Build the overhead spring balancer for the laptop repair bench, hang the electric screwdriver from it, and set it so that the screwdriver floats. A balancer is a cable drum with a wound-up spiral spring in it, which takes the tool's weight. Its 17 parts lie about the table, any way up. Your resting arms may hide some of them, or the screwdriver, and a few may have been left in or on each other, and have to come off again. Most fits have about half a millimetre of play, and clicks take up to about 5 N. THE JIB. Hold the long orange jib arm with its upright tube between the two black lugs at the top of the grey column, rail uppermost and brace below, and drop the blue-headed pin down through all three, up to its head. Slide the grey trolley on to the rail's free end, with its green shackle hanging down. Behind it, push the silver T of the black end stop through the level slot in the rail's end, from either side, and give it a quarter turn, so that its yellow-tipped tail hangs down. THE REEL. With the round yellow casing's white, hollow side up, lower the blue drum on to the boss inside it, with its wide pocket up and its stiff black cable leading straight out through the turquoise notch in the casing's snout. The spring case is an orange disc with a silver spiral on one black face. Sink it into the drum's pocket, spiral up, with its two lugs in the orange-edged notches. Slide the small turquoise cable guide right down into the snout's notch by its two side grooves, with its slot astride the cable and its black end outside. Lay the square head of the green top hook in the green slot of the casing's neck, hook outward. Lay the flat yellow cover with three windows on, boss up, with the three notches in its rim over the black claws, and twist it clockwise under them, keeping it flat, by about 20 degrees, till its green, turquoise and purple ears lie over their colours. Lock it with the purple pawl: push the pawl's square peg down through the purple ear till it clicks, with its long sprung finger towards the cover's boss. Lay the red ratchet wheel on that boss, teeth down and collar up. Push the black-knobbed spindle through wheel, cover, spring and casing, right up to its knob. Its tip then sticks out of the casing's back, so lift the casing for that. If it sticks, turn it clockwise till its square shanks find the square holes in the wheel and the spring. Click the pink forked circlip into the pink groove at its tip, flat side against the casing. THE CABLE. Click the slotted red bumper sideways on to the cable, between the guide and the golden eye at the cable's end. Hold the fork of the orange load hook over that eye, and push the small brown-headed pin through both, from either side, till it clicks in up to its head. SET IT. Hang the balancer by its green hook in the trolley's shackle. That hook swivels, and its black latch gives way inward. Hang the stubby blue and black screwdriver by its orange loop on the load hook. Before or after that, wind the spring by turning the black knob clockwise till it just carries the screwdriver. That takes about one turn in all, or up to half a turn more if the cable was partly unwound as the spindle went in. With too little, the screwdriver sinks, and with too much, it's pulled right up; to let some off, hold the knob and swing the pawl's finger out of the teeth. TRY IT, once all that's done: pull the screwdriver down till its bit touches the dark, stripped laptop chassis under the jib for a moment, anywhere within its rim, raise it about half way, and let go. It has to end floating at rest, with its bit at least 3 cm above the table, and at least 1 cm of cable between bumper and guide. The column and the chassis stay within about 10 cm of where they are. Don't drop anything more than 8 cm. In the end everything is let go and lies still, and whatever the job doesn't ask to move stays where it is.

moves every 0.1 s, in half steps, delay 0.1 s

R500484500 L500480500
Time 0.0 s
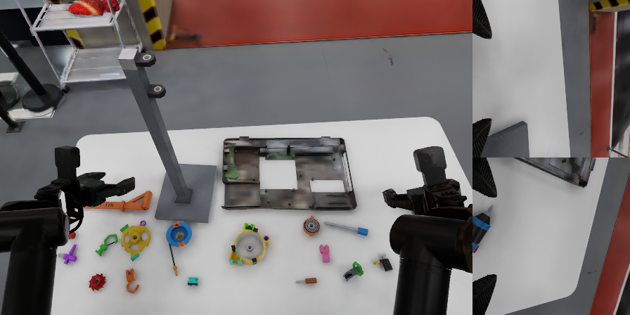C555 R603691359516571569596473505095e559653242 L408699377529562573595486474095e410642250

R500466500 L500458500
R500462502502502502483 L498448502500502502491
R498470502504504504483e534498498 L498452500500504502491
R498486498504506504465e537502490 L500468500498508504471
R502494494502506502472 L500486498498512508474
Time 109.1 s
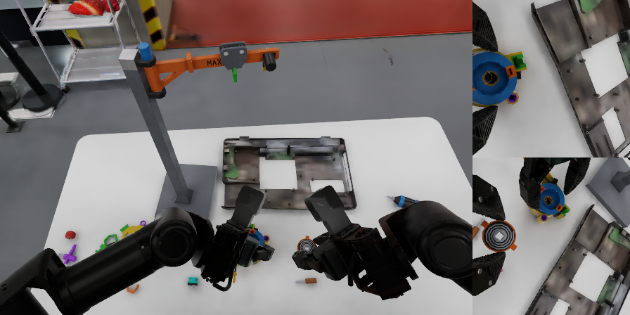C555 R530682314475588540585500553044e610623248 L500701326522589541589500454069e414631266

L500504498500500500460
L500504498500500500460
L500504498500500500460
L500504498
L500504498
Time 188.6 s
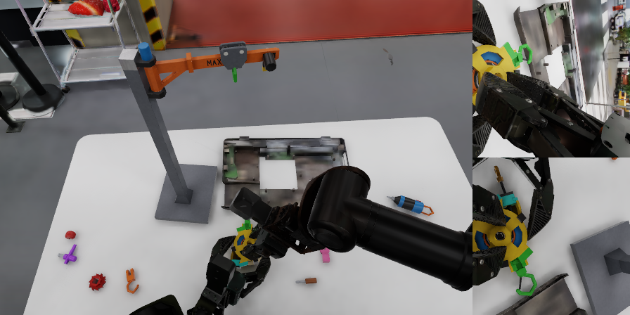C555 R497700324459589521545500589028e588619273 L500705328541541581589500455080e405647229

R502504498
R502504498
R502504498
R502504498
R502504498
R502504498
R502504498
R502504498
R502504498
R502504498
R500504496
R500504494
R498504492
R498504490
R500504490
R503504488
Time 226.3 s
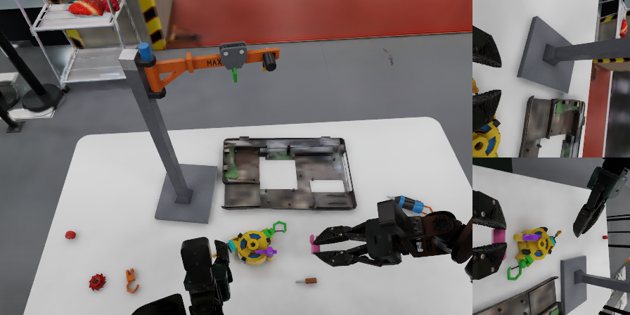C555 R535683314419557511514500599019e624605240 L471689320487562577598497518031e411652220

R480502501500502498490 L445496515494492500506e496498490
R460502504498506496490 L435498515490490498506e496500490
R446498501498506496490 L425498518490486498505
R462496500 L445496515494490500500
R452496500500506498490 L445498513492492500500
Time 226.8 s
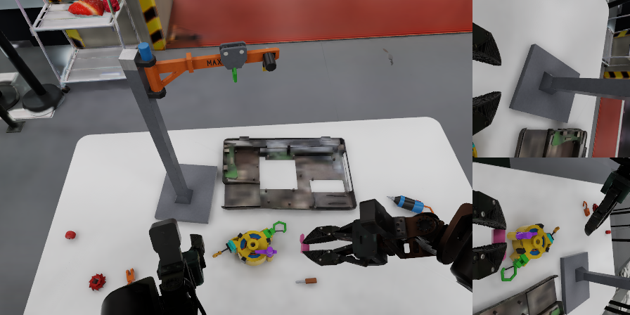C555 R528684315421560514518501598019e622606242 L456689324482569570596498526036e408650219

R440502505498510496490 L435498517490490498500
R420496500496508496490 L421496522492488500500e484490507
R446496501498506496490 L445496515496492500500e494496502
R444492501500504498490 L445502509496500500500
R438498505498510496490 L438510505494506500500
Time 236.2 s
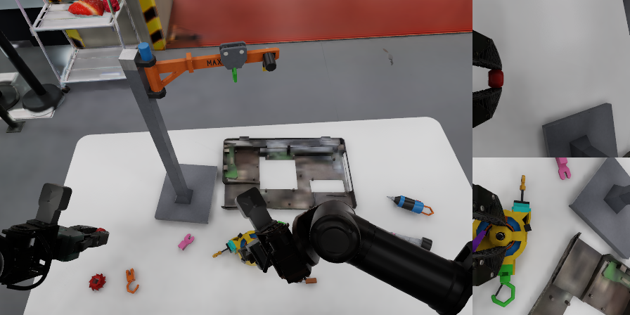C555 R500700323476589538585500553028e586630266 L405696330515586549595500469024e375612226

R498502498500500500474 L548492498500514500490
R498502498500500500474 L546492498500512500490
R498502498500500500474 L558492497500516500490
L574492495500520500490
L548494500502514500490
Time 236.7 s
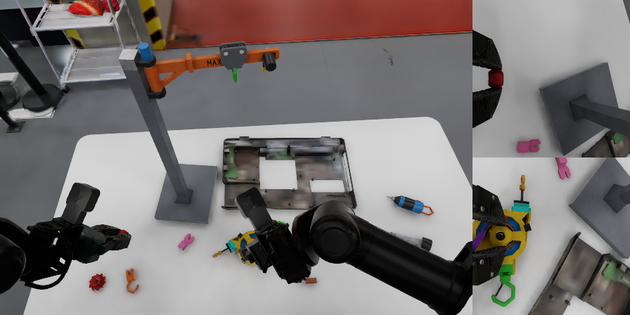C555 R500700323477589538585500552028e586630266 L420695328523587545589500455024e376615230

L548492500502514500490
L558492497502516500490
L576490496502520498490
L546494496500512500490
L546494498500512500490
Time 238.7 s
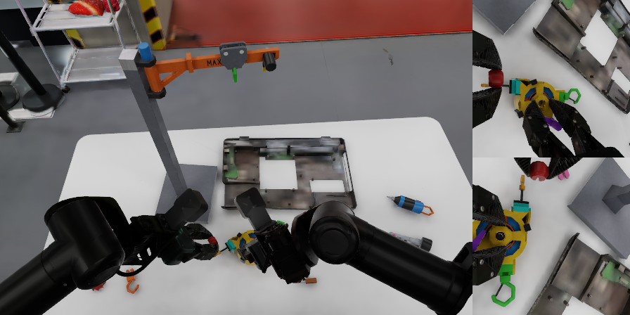C555 R499700323476589539585500552028e586630266 L477692322546584528553500415024e392626250

R504508496 L520512501e504496510
R504508496 L506518502
R504508496 L500520504
R504508496 L502518502
R504508496 L502518500500502500490
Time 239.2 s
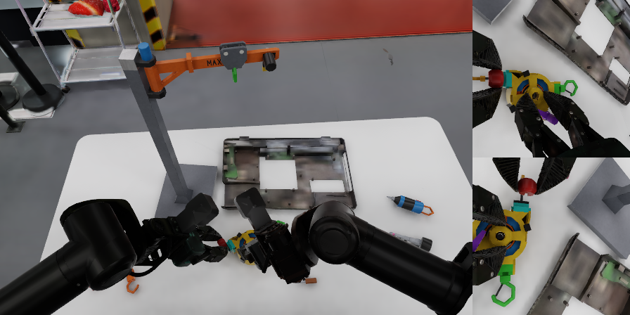C555 R499700323476589539585500552028e586630266 L482695321548583527550500413024e393627252

R504508496 L502516500
R504508496 L500516500
R504508496 L502512502
R504508496 L500508500
R504508496
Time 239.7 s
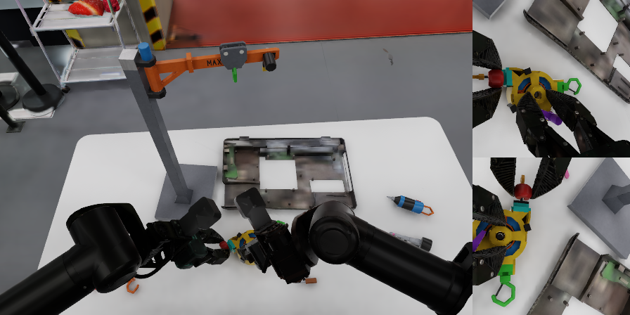C555 R499700323476589539585500552028e586630266 L483699321548583527549500413024e394627252

R504508496
R504508496
R504508496
R504508496
R504508496
R504508496
R504508496
R504508496
R504508496
R504508496
R504508496
R504508496 L498506500
R504508496 L496512500
R504508496 L496514498
R504508496 L498514498
R504508496 L500514498
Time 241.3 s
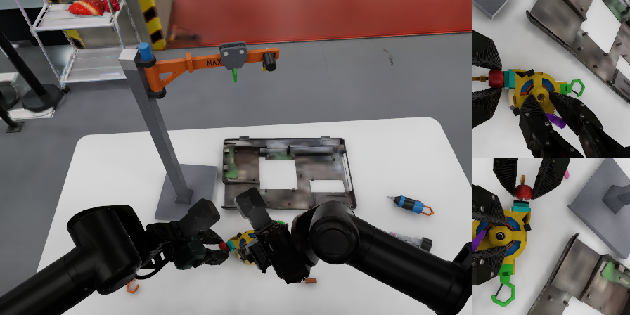C555 R499700323476589539585500552028e586630266 L482701322548583527549500413024e394628251

R504508496 L500514498
R504508496 L502512498
R504508496 L502510498
R504508496 L502510496
R504508496 L500510498
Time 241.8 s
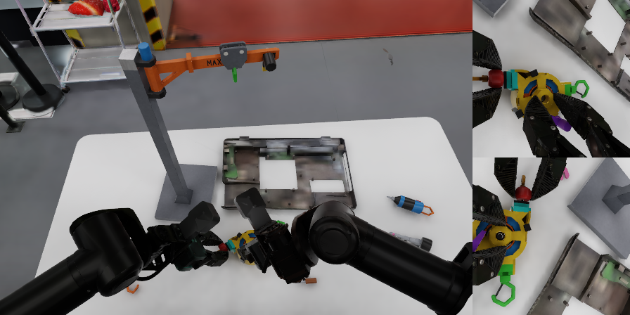C555 R499700323476589539585500552028e586630266 L481704321548583527549500413024e394628251

R504508496 L500512496
R504508496 L498512496500498500490
R504508496 L496514494
R504508496 L496516494498498502490
R504508496 L496512496
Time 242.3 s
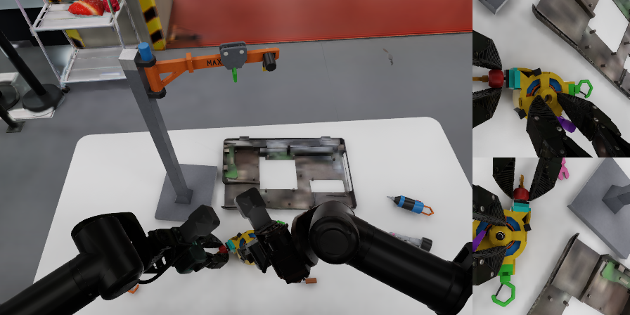C555 R499700323476589539585500552028e586630266 L481706321548583528550500413024e394629250

R504508496 L494514492
R504508496 L496508494
R504508496 L498502496
R504508496 L500500498498502502490
R504508496 L502496500
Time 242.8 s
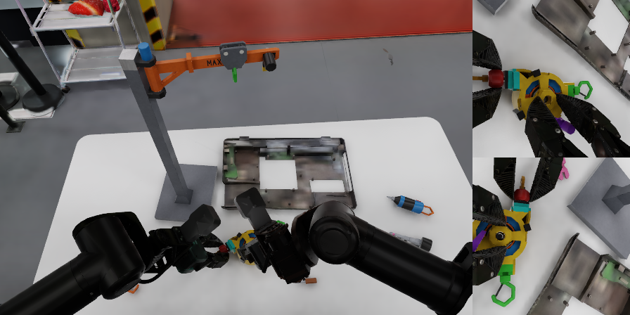C555 R499700323476589539585500552028e586630266 L482706321548583528550500413024e395629250

R504508496
R504508496
R504508496
R504508496
R504508496
R504508496
R504508496
R504508496
R504508496
R504508496
R504508496
R504508496
R504508496
R504508496 L500498500
R504508496 L500496500
R504508496 L500494500
R504508496 L498492502
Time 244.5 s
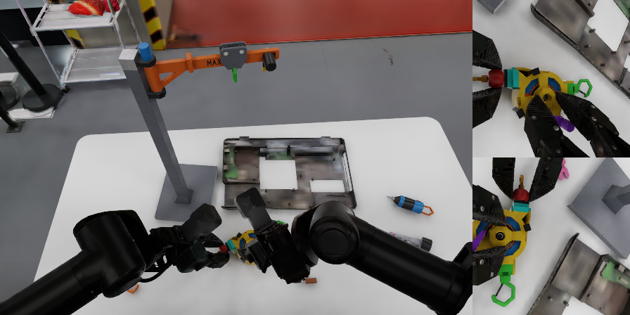C555 R499700323476589539585500552028e586630266 L482705321547584527549500413024e395629251

R504508496 L498494502
R504508496 L498496504
R504508496 L498498502
R504508496 L498498502
R504508496 L498498502
R504508496
R504508496
R504508496
R504508496
R504508496
R504508496
R504508496
R504508496
R504504496498500500514 L500500500500500498514
R504502496498500500512 L500500500500500498511
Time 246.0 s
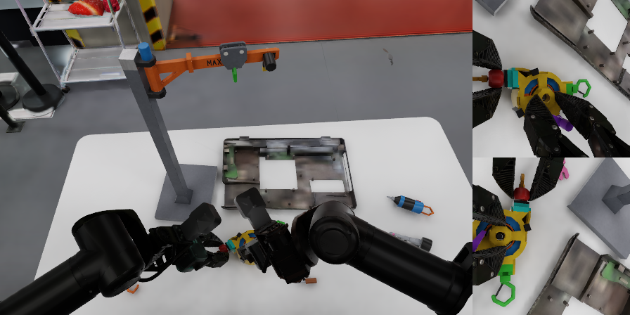C555 R499700323476589539585500552028e586630266 L482704321548584527549500413024e394629251

R504496496498500500509 L496496498500500500509
R504486500 L494494496
R504460504 L480474489500498500500
R504440506 L467458482500496500500
R516434505504490502495 L457466484498486502500
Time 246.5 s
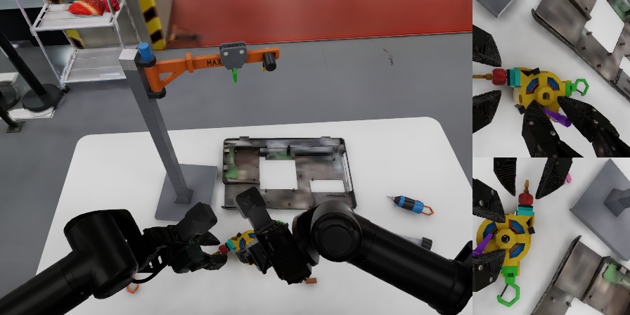C555 R499696322476590537585501553038e587629266 L479700320548583528550500413033e392628249

R530438497504482506495 L453480484494476504500
R552448494504474508492 L455494480492470504500
R563456489504468510494 L453500484492466504500
R550474498506482504500 L475504487494480502500
R552486496506482504500 L476504489494480500500
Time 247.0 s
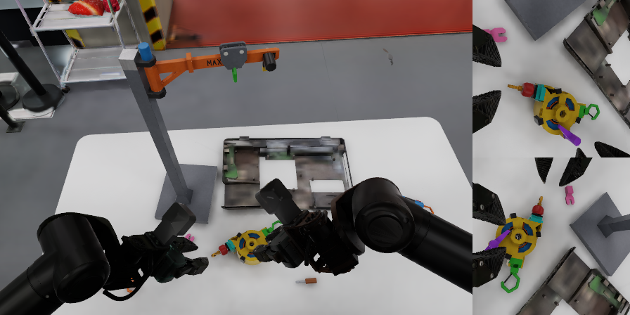C555 R507684318462587532572506569030e600620263 L468697316537587533568499427033e389628243

R557490479504470510500 L463504484494470502500
R558494495506484504500 L473506487494478502500e489496483
R555498491506484506500 L473506487494478500500e485490485
R557498475503470512500 L457506488496470504500
R559504487504482502500 L469508489496478502500
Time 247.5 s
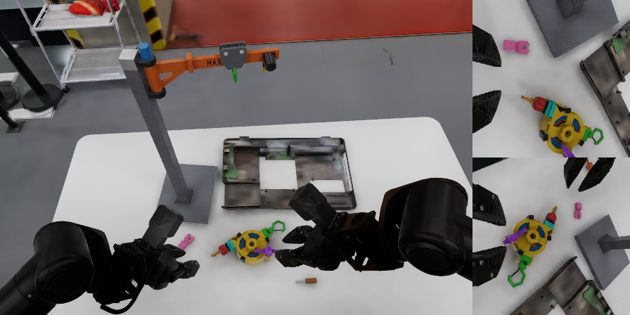C555 R517682314447581524554510584029e613613254 L460697313528588537583498444033e388629238

R557504485506482504500 L473508487496478500500
R555498475505470512500 L459506486496468502500
R563508485504484502500 L471506485496480502500
R553516486504482506500 L471506485498478502500e485492475
R549520480507470514500 L459506486498468502500
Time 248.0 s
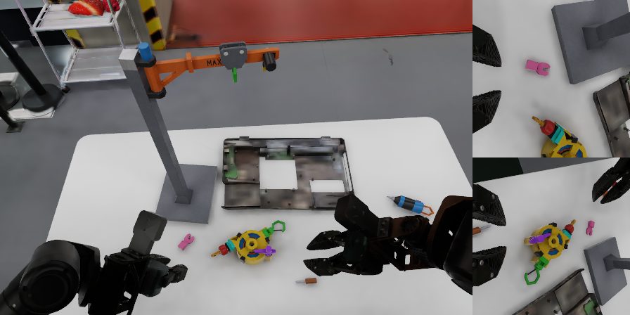C555 R529682309437576516534509594029e623604242 L452698310518590540593498463033e386630231

R563554483507472512500 L451510476496464502500
R551568484505472512500 L451508478498464502500
R531550489502484506500 L473508483498480500500
R522546493504484508500 L473508485498480500500
R522552493509474516500 L461506486500470500500
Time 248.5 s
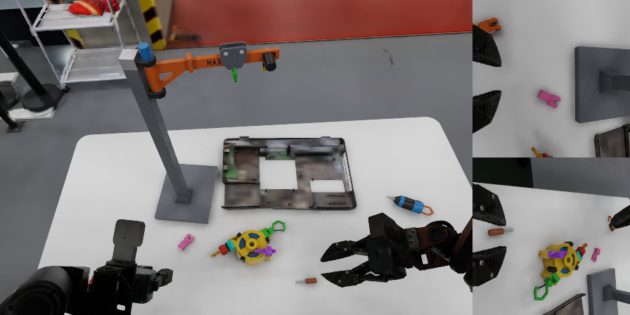C555 R539692305426567503510505599029e624606238 L442698307506590543599499489033e383629223

R524552493504484508500 L471506485500478500500
R520544495502486506500 L471506483500476502500
R516534499508482510500 L461506484502470502500
R516534499504490506500 L475508485500480500500
R506516500 L477506485500482500500
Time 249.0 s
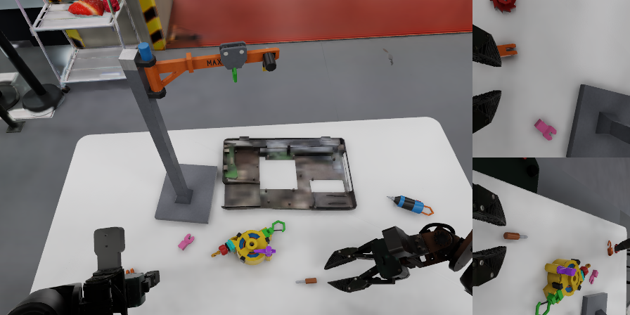C555 R543702303420559493491500600029e619616241 L433699304494590544599500513033e383628215

R502500504 L475504489502480500500
R502498504 L475506489502482500500
R504498504 L480504491502484500500
R504498504 L488502493500490500500
R502498504 L492504494500492500500
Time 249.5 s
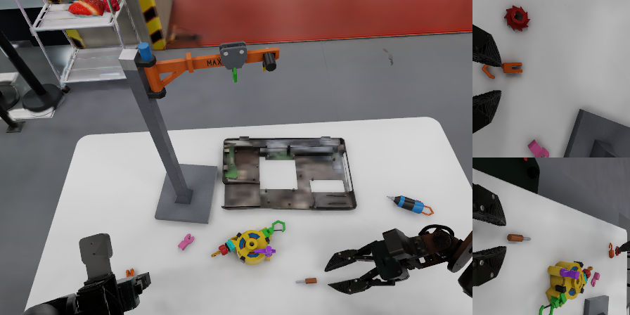C555 R544704303420559492491500600029e617618242 L427700302488589544596500527033e383629210

R502498504 L488502495502490500500
R502498504 L486504493502490500500
L484504493500490500500
L486504493500490500500
L494502496
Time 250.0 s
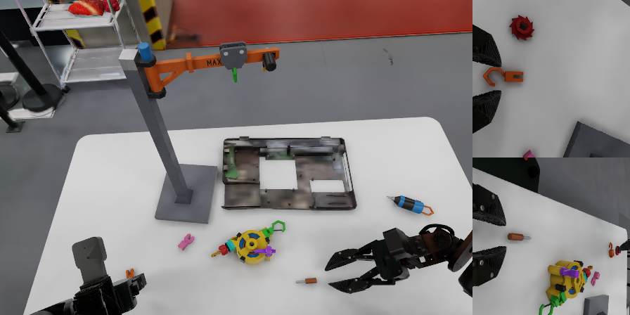C555 R544704303420559492491500600029e617617242 L424700301484588544594500535033e384629207

hold
hold
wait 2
R486508497500504494500 L496516508500502500500
R476516497500506490500 L495526516
R476508491 L495522512
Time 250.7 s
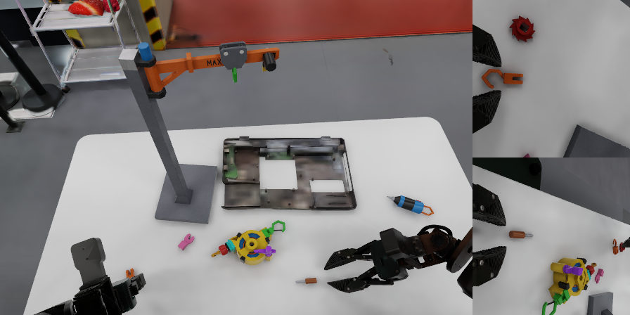C555 R543705304421562495493500600029e618617241 L424702301484588544593500536033e384630207

R482508493500502496500 L498516510500502500500
R484512497500504496500 L498516510
R480510493500502496500 L498516510500502502500
R482510493 L500514510
R482506493500502498500 L500514508
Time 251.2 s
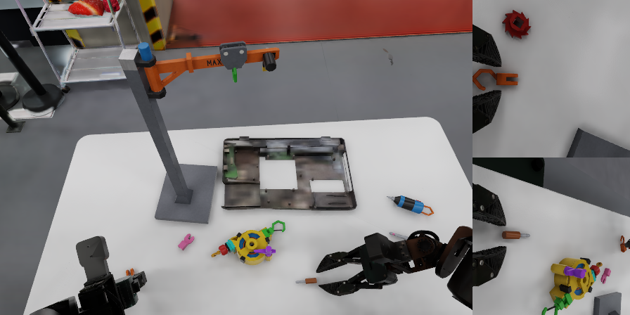C555 R539708303424565497496500600029e618617241 L423706304483588544594500535033e386631208

R490504498 L500508506
R488504495 L500508504500502500500
R490510496 L498512508
R488508495 L498510504
R494506496500500500471 L500504502500500500467
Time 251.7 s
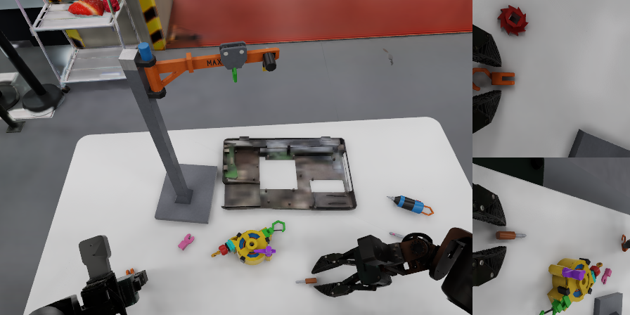C555 R536709303424565498497500600029e618617241 L422709305484588544594500534033e386632209

R498504498500500498471 L502502502500500498467
R498504496498500500480 L500500502500500500476
R498502496498500500490 L500500500500500500484
R498502496500500500490 L502500500500500500484
R498502496500500500490 L500502500500500500484
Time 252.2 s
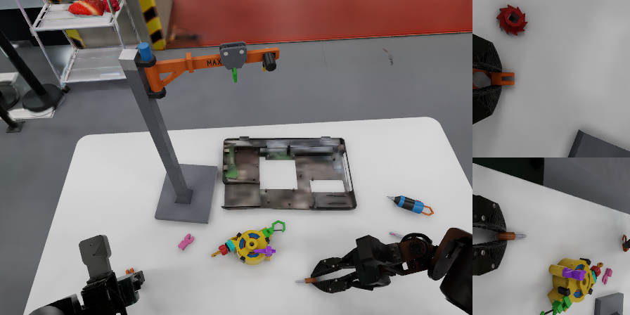C555 R536709303425566498497500600011e618617241 L422709306484588544594500534017e386632209

R500502496
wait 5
R500480500 L500480500
R500460500 L500460500
R488446505502506500490 L508446504500508500490
R478444509504514500490 L516448505498514500490
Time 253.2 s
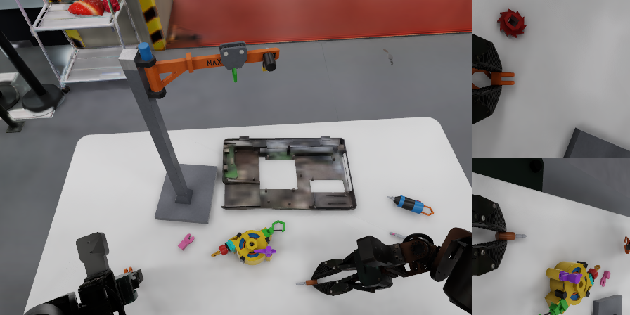C555 R536705301425566498498501600011e619615240 L423705305484589543594500533017e385631211

R456462502504524500490 L531462513498524500490
R442480499504532498490 L543476518496534500490
R430488489502534500490 L549486514496538500490
R428488489502536502490 L547486518496538500490
R428490489502536502490 L549488516496538500490
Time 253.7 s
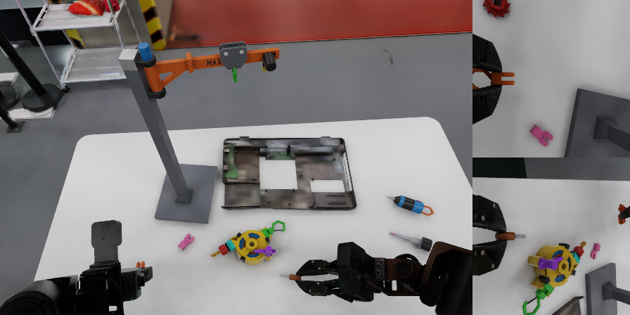C555 R524700302430568521526498596011e622612237 L432699307496591542600501507017e382628219

R424490488502536504490 L549486518498538500490
R422490490504536508490 L551486516500540500490
R424490488504536508490 L551486516500540498490
R425492486504536510490 L551488518500538498490
R422490488505536512490 L549488518502538500490
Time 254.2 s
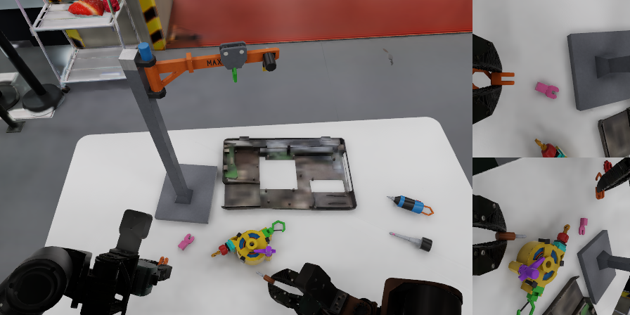C555 R508700301441565547559495581011e616622236 L446697309512592538596500471017e385628231

R424494488505536512490 L551486516504538498490
R423494486503534512490 L551486516504538498490
R424502492505532512490 L549488516504538498490
R428508501505530514490 L551488516504538498490e502472548
R441526513502520510490 L549486516506538498490e496462548
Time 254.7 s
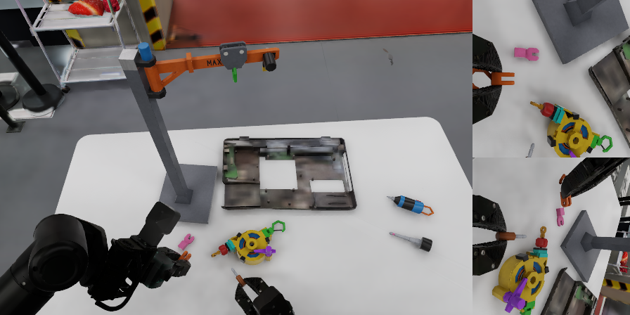C555 R492700300454557568582497557011e602640232 L459695312526591532580498440017e389628241

R459534526502508504490 L541488514506536498490
R479522529 L528490509504524498490
R489506518 L528494509506522498490
R495494512 L532498509506524498490
R498492510 L528500505504522498490
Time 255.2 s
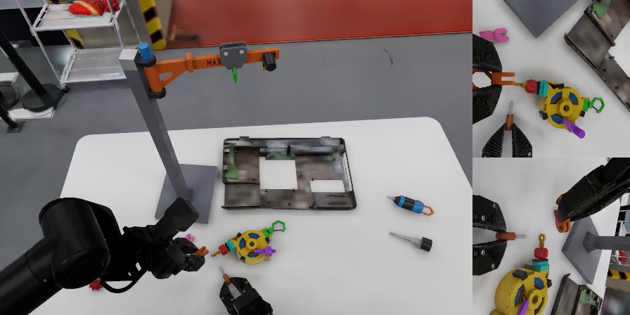C555 R485706302457555571585499552011e592647231 L468694315537589527561499421017e388623249

R498492510 L518506505502512500490e497482516
R498492508 L506512502502506500490e498488508
R498492508 L502514502
R500494508 L502514502
R500496506 L506514498500504500490
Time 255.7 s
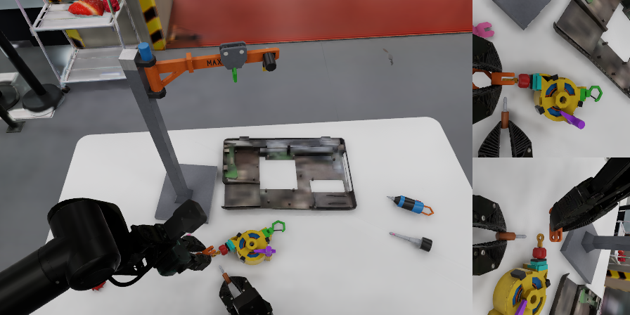C555 R484705303457555571585499552011e592647232 L471697316539588526554500416017e388620252

L506514496
L504510500
L504504500
L502500500
hold
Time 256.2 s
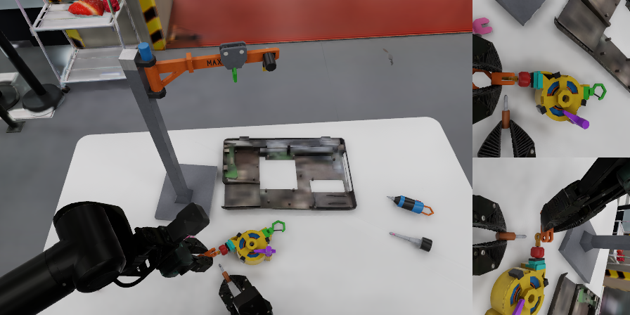C555 R484705303457555572585499552011e592647232 L472699316540588525553500415017e389621252

hold
R498500502500502502490 L500502500500506500490
R498498502 L498504502498512502490
R496500500498502502490 L494504504498508502490
R496500502 L498502506
R496500502498504500490
R498500502 L500502502
